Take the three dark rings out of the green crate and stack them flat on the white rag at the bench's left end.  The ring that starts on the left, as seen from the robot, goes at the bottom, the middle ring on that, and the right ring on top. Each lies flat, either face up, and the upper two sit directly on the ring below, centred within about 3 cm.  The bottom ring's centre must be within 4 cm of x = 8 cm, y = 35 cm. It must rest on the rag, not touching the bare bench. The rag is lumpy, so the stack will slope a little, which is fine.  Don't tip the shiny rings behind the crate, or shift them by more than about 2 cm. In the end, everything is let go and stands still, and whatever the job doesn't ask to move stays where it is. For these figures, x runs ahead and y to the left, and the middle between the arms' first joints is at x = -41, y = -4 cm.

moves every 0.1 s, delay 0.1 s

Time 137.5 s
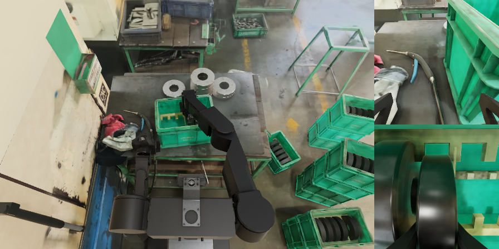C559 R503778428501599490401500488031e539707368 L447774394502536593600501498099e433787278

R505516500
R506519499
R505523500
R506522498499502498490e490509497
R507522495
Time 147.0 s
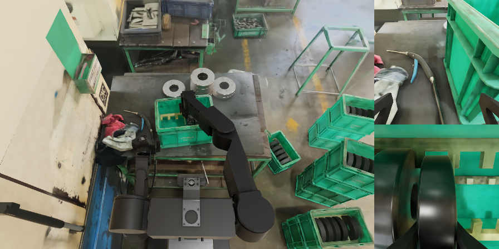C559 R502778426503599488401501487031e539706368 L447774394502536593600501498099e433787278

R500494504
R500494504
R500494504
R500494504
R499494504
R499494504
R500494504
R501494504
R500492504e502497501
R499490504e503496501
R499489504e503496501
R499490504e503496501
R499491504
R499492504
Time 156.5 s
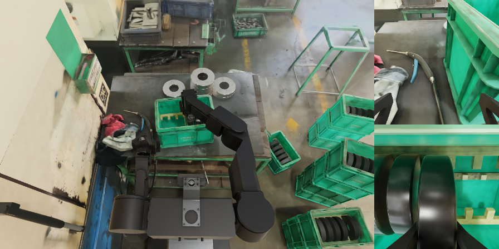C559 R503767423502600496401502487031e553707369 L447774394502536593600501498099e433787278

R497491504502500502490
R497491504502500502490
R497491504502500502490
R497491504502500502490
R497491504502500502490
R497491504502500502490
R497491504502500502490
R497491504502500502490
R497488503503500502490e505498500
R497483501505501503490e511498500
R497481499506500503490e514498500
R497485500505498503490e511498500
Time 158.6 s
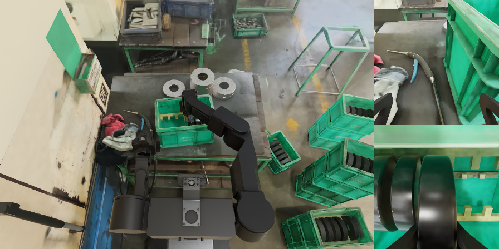C559 R503765422502600499401502488031e556707369 L447774394502536593600501498099e433787278

R496490504503499502490
R496490504503499503490
R496490503502500503490
R497490503502500502490
R496490503502499502490
R496490504503499502490
R496490504503500503490
R496490503502500503490
R496490503502499502490
R496490503502499502490
R496490503503500503490
R496490504503500503490
R496490503502499502490
R496490503502499502490
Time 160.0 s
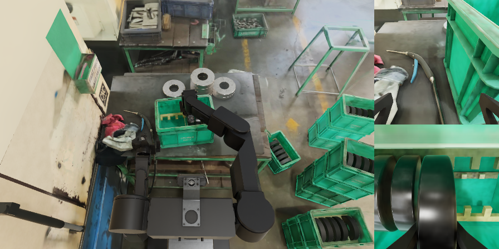C559 R503765422502600499401502487031e556707369 L447774394502536593600501498099e433787278

R496490504502500502490
R496490504502500502490
R497490504503500502490
R498490505503500502490
R496490504502499502490
R496490504502500502490
R496490504503500503490
R497490504503500502490
R496490503502500502490
R496490504502499502490
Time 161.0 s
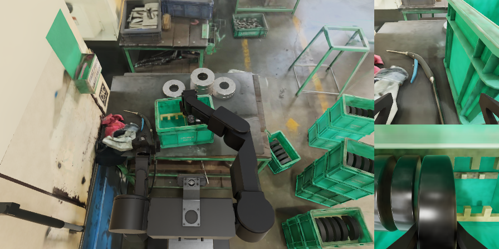C559 R503765422502600499401502487031e556707369 L447774394502536593600501498099e433787278

R496490504503499502490
R497490504503500503490
R496490504502500502490
R496490503502500502490
R496490504503500502490
R497490504503500502490
R496490504502500502490
R496490504502499502490
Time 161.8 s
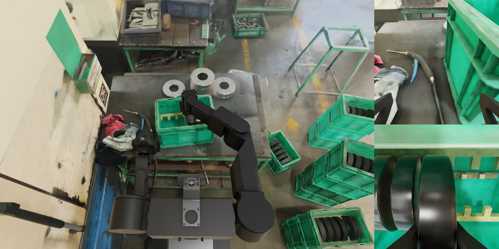C559 R503765422502600499401502487031e556707369 L447774394502536593600501498099e433787278

R496490504503500502490
R498490505503500502490
R496490504502499502490
R496490504502500502490
R497490504503500502490
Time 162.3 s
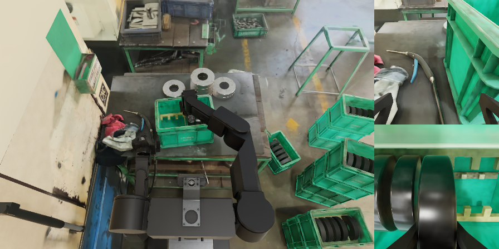C559 R503765422502600499401502487031e556707369 L447774394502536593600501498099e433787278

R498490504503500502490
R496490504502500502490
R496488503504499503490e505498500
R496483502506499504490e510498500
R495481500506498505490e513498500
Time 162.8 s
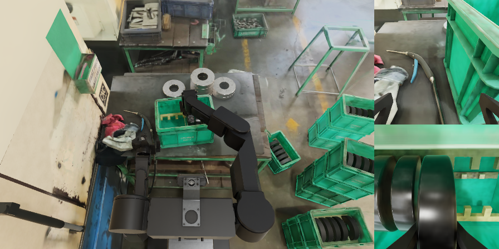C559 R503765422501600500401501488031e556707369 L447774394502536593600501498099e433787278

R495483502505498504490e509499500
R495486503504499503490
R495488503503499503490
R494489503503499503490
R495489503503499503490
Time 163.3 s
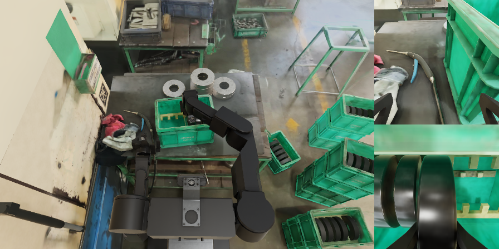C559 R503763421500600502401501487031e558707369 L447774394502536593600501498099e433787278

R495489503503499503490
R495489503503499503490
R495489503503499503490
R495489503503499503490
R495489503503499503490
R495489503503499503490
R495489503503499503490
R495489503503499503490
R495489503503499503490
R494487502503500503490e504499500
R494483501504502505490e506499500
R493482501505502505490e507499500
R494485501504500504490e506499500
R493487502504499503490
R493488502503499503490
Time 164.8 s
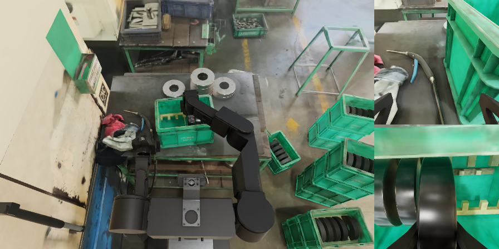C559 R503761421499600503400499490031e559707369 L447774394502536593600501498099e433787278

R493488502503498503490
R493488502503499503490
R494488502503499504490
R493488502503498503490
R493488502503499503490
R493489502503499503490
R494489503503498503490
R494489503503499503490
R494489502503499503490
R494489502503499503490
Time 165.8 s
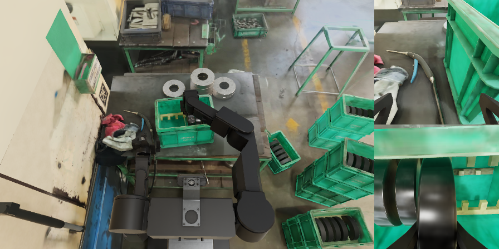C559 R503761421499600503400499490031e560707369 L447774394502536593600501498099e433787278

R494489503503499503490
R492487502504500504490e502499500
R491482502504504505490e502500500
R489481501504504506490e502500500
R489484502504501505490e501500500
R491488501504498503490
R493489501503498503490
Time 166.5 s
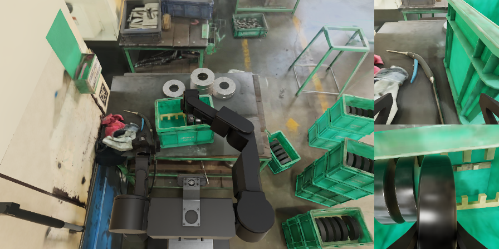C559 R503759421497600505400497497031e560707369 L447774394502536593600501498099e433787278

R493489501503498503490
R493489501503499503490
R493489501503499503490
R493489502503498503490
R493489502503498503490
R493489502503499503490
R493489502503499503490
R493489502503499503490
R494489502503499503490
R494489502503499503490
R494489502503499503490
R491488501503501504490e500500500
R487485500504506505490e496500500
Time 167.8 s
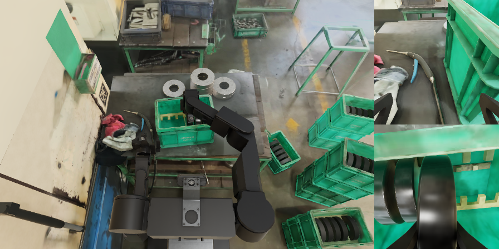C559 R503759421497600505400497497031e560707369 L447774394502536593600501498099e433787278

R486484500504507505490e494500500
R485485500504501504490e495500500
R483487499503497503490
R483488498503497503490
R484488499503497503490
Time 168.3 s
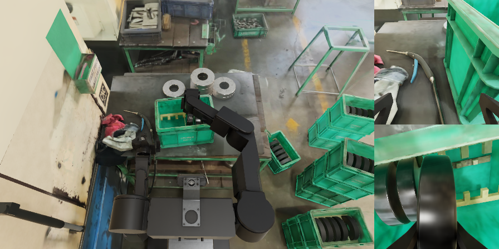C559 R504758421496600506400496507031e560707369 L447774394502536593600501498099e433787278

R485489500503497503490
R486489500504498503490
R486489500504498503490
R486488500503497503490
R486489500503497503490
R486489500503497503490
R486489500503498503490
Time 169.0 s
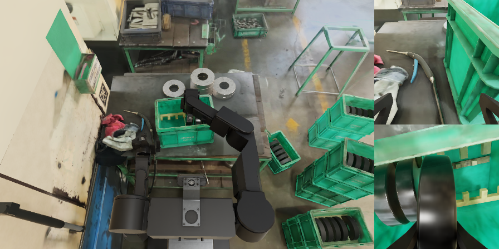C559 R503758421496600506400496506031e560707369 L447774394502536593600501498099e433787278

R486489500503498503490
R486489500503497503490
R486489500503497503490
R488487501504500504490e498500500
R492484501504505506490e502501500
R493483501505506506490e503501500
R492485501504501505490e503501500
R493488501504498503490
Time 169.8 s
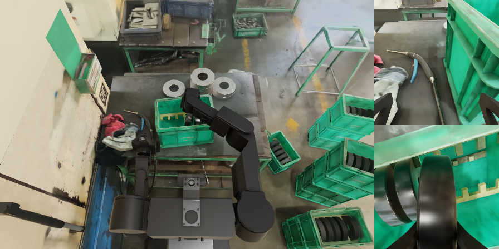C559 R503756421494600507401493514031e560707369 L447774394502536593600501498099e433787278

R494490502503499503490
R494490502503499503490
R493490501503499503490
R494490502503499503490
R494490502503499503490
R494490502503499503490
R494490502503499503490
R495490502503499503490
R495490502503499503490
R494490502503499503490
R493490501503499503490
R494491501503499503490
R493488501504500504490e502501500
R492484500504503506490e503501500
R490482499504504507490e503502500
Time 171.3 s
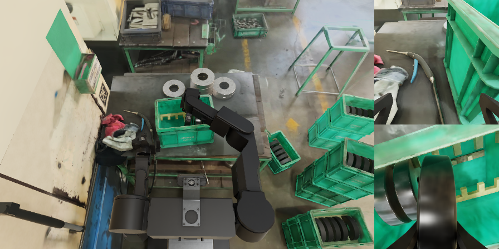C559 R503755420493599508402492516031e560707369 L447774394502536593600501498099e433787278

R490484499504501505490e502501500
R492488500504498504490
R494490501503498503490
R493491501503498503490
R493491501503498503490
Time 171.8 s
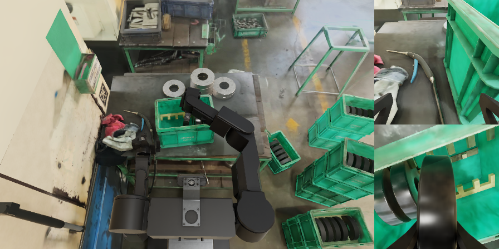C559 R502753420491599509402489519031e560707369 L447774394502536593600501498099e433787278

R494491501503499503490
R495491501503499503490
R494491501503499503490
R494491501503498503490
R494491501503498503490
R494491501503499503490
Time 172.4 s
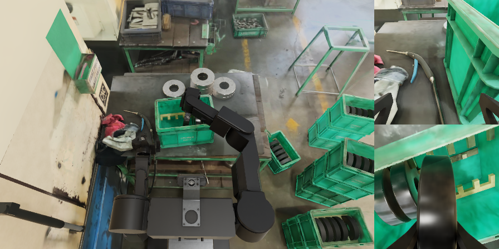C559 R502753420491599509402489519031e560707369 L447774394502536593600501498099e433787278

R493491501503499503490
R494491501503499503490
R494491501503499503490
R495488501503501504490e502501500
R495484500504506506490e503502500
R494482499504507507490e503502500
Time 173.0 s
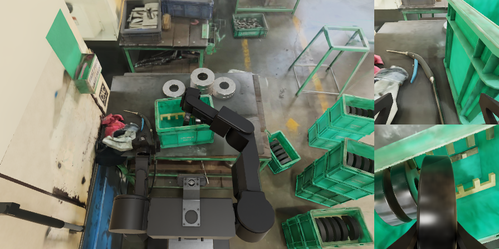C559 R502753420490599509403488523031e560707369 L447774394502536593600501498099e433787278

R492484499504502505490e502501500
R493488500504499503490
R494490501504498503490
R494490502504498503490
R494490501503498503490
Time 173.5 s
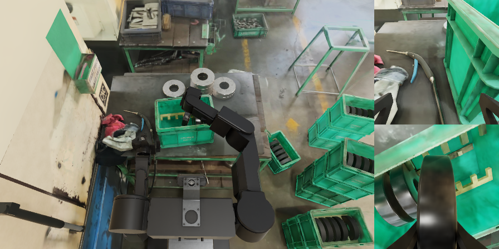C559 R502751419488599511405485528031e561707369 L447774394502536593600501498099e433787278

R494490501503498503490
R494490501503499503490
R494490501503499503490
R495490501503499503490
R495490501503499503490
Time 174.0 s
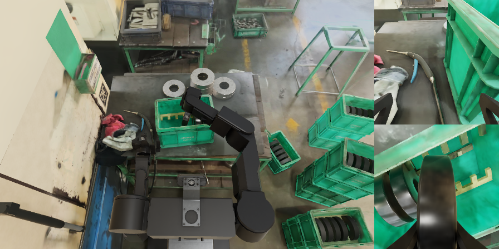C559 R502751419488599511405485528031e561707369 L447774394502536593600501498099e433787278

R494490501503498503490
R494490501504498503490
R494490501504499503490
R495490501503499503490
R494490501503498503490
R495490501503498503490
R495490502503499503490
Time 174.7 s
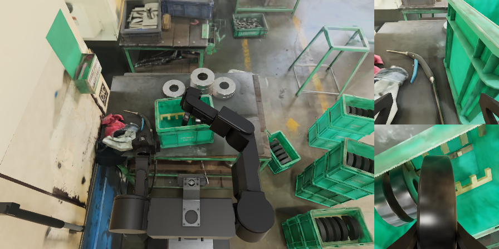C559 R501751419488599511405485528031e561707369 L447774394502536593600501498099e433787278

R495490501503499503490
R494488501504500504490e502501500
R494483499504503506490e503502500
R493481498504503506490e503502500
R492483499505500505490e503501500
R493487500504499504490
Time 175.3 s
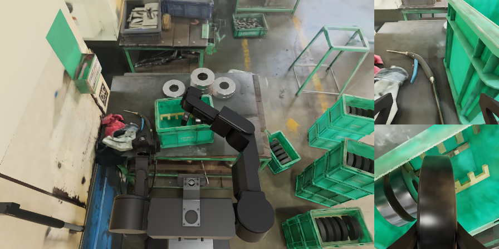C559 R501749419486598512407483533031e561708369 L447774394502536593600501498099e433787278

R494489500503498503490
R494489500503498503490
R495489501503498503490
R495489501503498503490
R495489501503499503490
R495489501503499503490
